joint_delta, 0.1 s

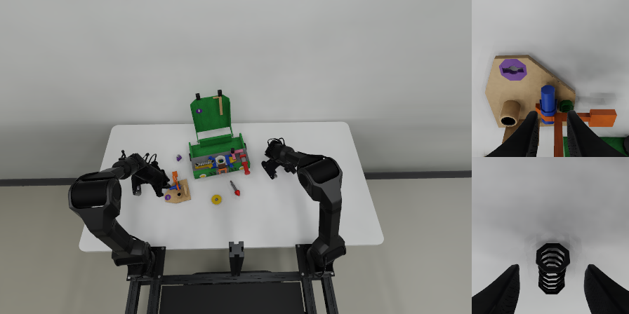R joints 24 119 -69 -41 48 -68, 385 -248 50, 24 -41 -88, 87 50 0, 49. L joints 4 99 -46 -28 39 -79, 287 263 62, 8 -30 -95, 96 27 0, 19. Camera -126 -9 991, 50 -1 -87, -2 -100 1

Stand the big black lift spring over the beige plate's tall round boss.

R490524499479485521502 L500500500500500500499
